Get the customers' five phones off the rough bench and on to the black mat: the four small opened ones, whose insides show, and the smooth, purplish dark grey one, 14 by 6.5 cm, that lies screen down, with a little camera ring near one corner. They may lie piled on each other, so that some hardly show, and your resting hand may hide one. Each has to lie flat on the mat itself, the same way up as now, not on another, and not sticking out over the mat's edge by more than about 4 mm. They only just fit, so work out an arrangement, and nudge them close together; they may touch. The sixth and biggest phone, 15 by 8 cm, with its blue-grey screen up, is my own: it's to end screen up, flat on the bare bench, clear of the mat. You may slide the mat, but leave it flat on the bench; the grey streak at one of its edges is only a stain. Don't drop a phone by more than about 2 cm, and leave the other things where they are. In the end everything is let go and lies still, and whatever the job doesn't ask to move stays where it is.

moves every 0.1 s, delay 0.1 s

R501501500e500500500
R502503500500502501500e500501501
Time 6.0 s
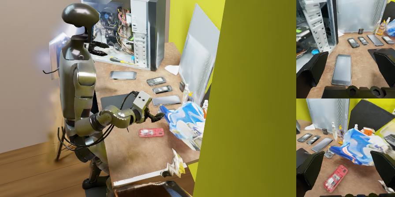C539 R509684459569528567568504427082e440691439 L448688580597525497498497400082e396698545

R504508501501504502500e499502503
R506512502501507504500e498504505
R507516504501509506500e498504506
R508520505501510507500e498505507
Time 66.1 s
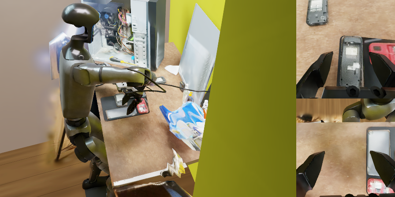C539 R475707482449581470470515594080e489646460 L486724538570569519524503403075e421700555

L499483499
L499489499
L499495499
Le501502495
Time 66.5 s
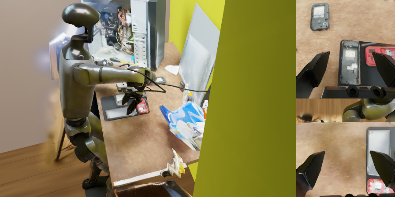C539 R475707482449581470470515594080e489646460 L486720538570569518523502403077e422700555

Le501502495
hold
hold
hold
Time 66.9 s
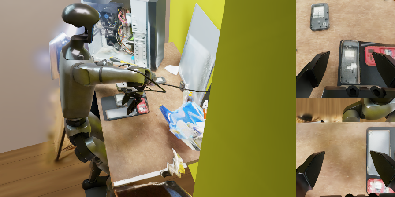C539 R475707482449581470470515594080e489646460 L486719538570569517523501403077e422700554

hold
hold
hold
L504500502501499500500e503500499
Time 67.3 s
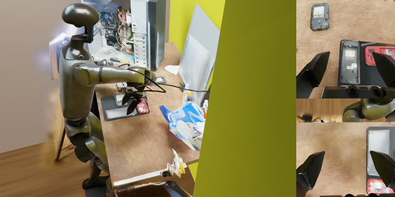C539 R475707482449581470470515594080e489646460 L486719538570569517523501403077e423700554

L512500509502498499500e507500500
L523500520504497497500e513498501
L533499532505495496500e517497502
L539498541506493496500e522495501
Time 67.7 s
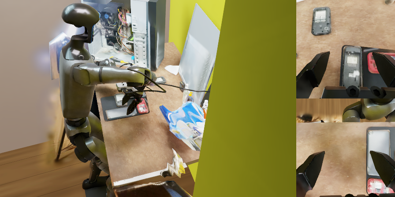C539 R475707482449581470470515594080e489646460 L493719542571567521525503403077e426700554

L541498546505493497500e525494501
L538499550504493499500e526492501
L533500549502493501500e526490501
L527502545499493502500e525489501
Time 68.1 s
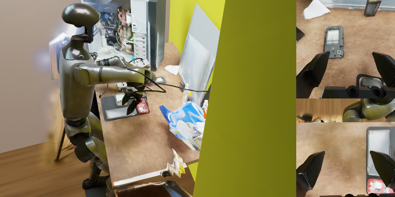C539 R475707482449581470470515594080e489646460 L507719557571564528532506405077e435697554

L521504538497495503500e522489501
L516504530496496504500e519489500
L511503521496497503500e516491500
L506501513497498502500e510494500
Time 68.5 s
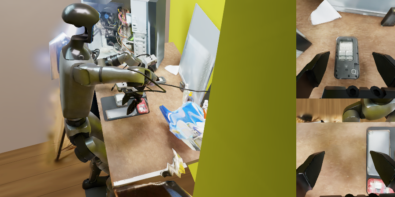C539 R475707482449581470470515594080e489646460 L513721567567569527536502407077e441694554

L504499507e505496500
L504496503
L504495501
L504494501
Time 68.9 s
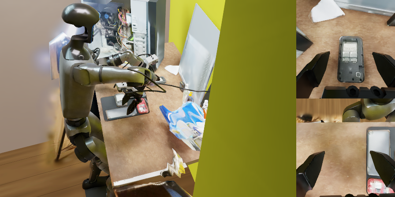C539 R475707482449581470470515594080e489646460 L513722569566571527537501407077e443693554

L504494501
L503495501
L502497501
hold
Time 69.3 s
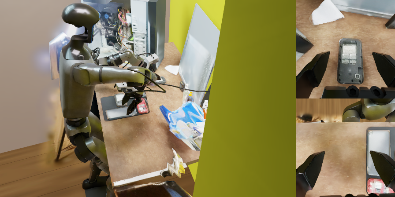C539 R475707482449581470470515594080e489646460 L514721569567569527537501407077e443693554

hold
hold
L500505500
L501512500
L501516500
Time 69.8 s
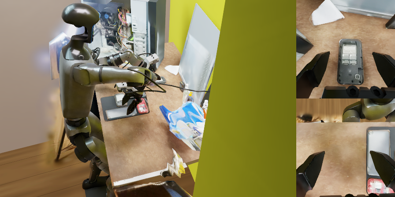C539 R475707482449581470470515594080e489646460 L514722569567569527537501407077e443693554

L499518500
L499518499
L499518499
L499516499
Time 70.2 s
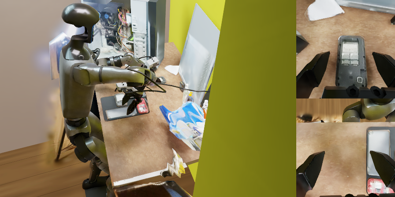C539 R475707482449581470470515594080e489646460 L514727569567569528537501407077e442694553

L499513499
L499511498
L499508498
L498506499
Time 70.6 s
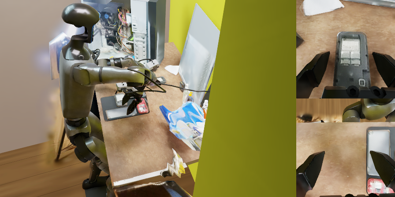C539 R475707482449581470470515594080e489646460 L515730569567569528537501407077e442694553

L498504499
L498503499
L498503499
L498503499
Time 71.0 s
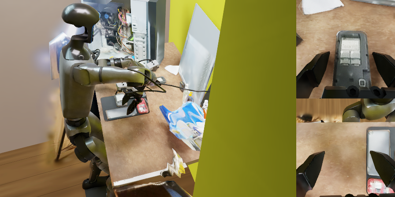C539 R475707482449581470470515594080e489646460 L514731569567569528537501407077e442694553

L499502499501501500469
L500501499501501500469
L499501500500500500482
L499501500500500500490
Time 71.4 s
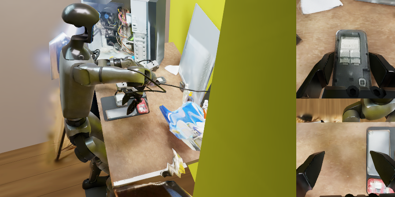C539 R475707482449581470470515594080e489646460 L514731569567569527536502407057e442695553

L499501500500500500490
L499501500500500501490
L499496500
L499491500
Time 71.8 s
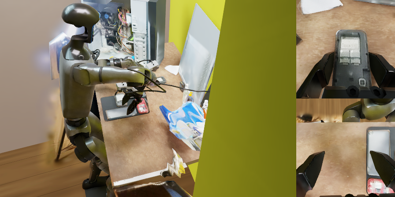C539 R475707482449581470470515594080e489646460 L514731569567569528536502407057e441695553

L500485500
L502480500
L505477500
L505476499499500497490
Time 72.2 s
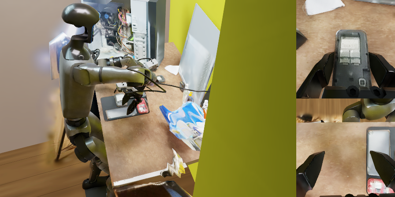C539 R475707482449581470470515594080e489646460 L513727569565570528536503407057e442694553

L504477500
L504483499
L504488499
L504492499
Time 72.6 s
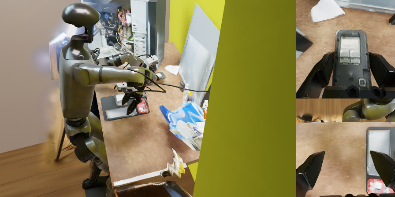C539 R475707482449581470470515594080e489646460 L513723569565570528537503407057e443694554

L505493499
L505493499
L505493499
L504495500
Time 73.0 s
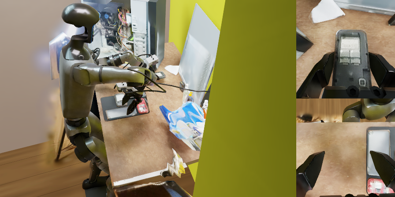C539 R475707482449581470470515594080e489646460 L514722569566570528537502407057e443693554

L503497500
L502498500
hold
hold
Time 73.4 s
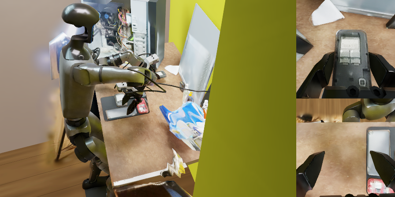C539 R475707482449581470470515594080e489646460 L514721569567569527537502407057e442693555

hold
L500498502501501499490e498500502
L500493506505504496490e493500507
L500485509509508492490e485500513
L498479507514515489490e477500519
L496476498517522488490e471498523
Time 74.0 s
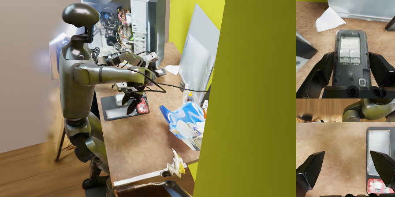C539 R475707482449581470470515594080e489646460 L514717572574561527529507404057e438692559

L491476482519531488490e465494525
L484483461518540492490e462489526
L471494441516548497490e460483525
L454507426513554504490e461478523
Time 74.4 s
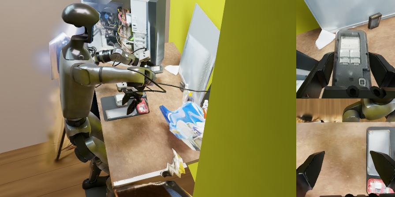C539 R475707482449581470470515594080e489646460 L508712563586550501486527405057e426688568

L434518416509557510490e463474520
L416522416504557515490e467471516
L404520422500554519490e472470513
L400514434496548521490e478471509
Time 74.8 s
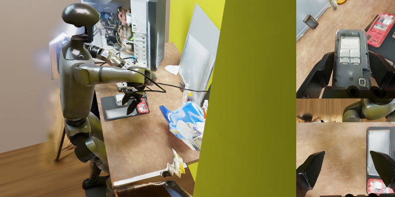C539 R475707482449581470470515594080e489646460 L475719533553567448419521445057e413677575

L407507448495540520490e484474506
L423502463494530517490e488480504
L449499477495519511490e493488502
L475499489497509506490e496495500
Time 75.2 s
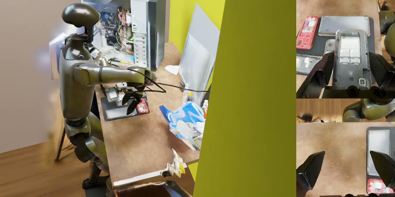C539 R475707482449581470470515594080e489646460 L452720522521570432403504474057e409670577

L490501496499503502490
L495502500
L496502500
L497502500
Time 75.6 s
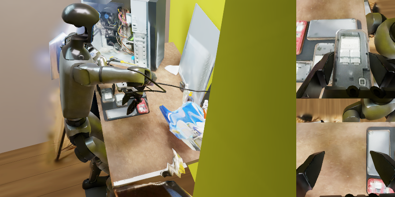C539 R475707482449581470470515594080e489646460 L450719521518570431403503477057e409669578

L497503501
L498503501
L499502501
hold
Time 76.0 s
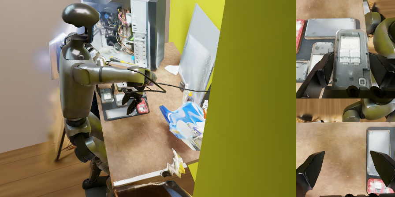C539 R475707482449581470470515594080e489646460 L449720521518570431403502477057e408670577

hold
L500504500
L500507500
L499509499
L498510500
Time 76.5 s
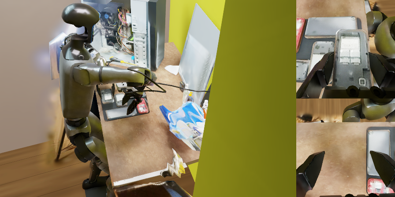C539 R475707482449581470470515594080e489646460 L450722521519570431403502476057e408671577

L497509499
L497508499
L498507499
L498506499
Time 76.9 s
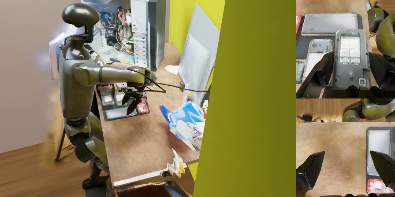C539 R475707482449581470470515594080e489646460 L450724521519570431403503476057e408673576

L498506499
L497505499
L497505499
L498505499
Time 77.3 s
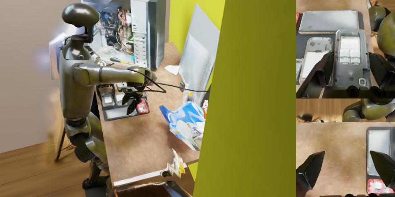C539 R475707482449581470470515594080e489646460 L449726521519570431403502476057e408674576

L498505499
L498505499
L498505499
L498504498
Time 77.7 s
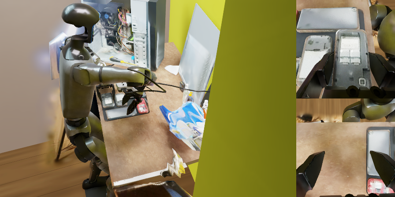C539 R475707482449581470470515594080e489646460 L450728521519570431403503476057e408675576

L498504499
L498504499
L498505499
L498503498
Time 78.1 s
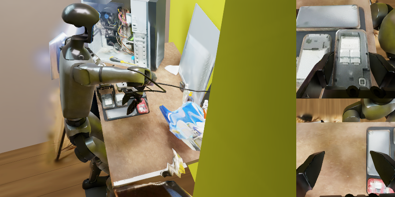C539 R475707482449581470470515594080e489646460 L450729521519570431403503476057e408676575

L498501498
L498500498
L498500499
L498500499
L498500499
